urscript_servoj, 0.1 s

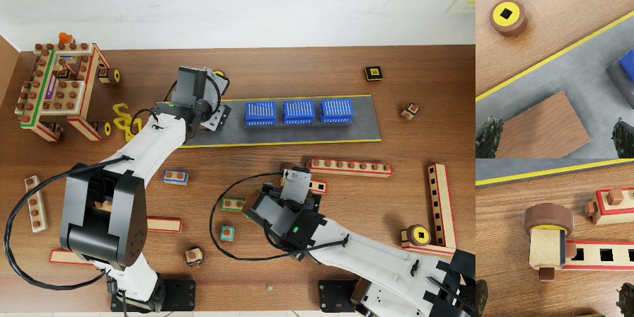R joints 55 83 38 -25 41 59, 247 -87 78, 69 -17 -71, -21 -98 3, 89. L joints -15 109 74 -17 5 13, 474 111 104, 58 -24 -78, -47 -88 -8, 75. Camera 60 36 785, 36 1 -93, 0 -100 -1
servoj([0.9562, 1.4563, 0.6687, -0.4376, 0.7223, 1.0375]) # right
rq_move(14) # right
servoj([-0.2621, 1.9067, 1.3000, -0.2933, 0.0917, 0.2356]) # left
rq_move(51) # left

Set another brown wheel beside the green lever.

servoj([0.9576, 1.4651, 0.6728, -0.4409, 0.7237, 1.0392]) # right
rq_move(13) # right
servoj([-0.2531, 2.1130, 1.4928, -0.2259, -0.0270, 0.0293]) # left
rq_move(53) # left
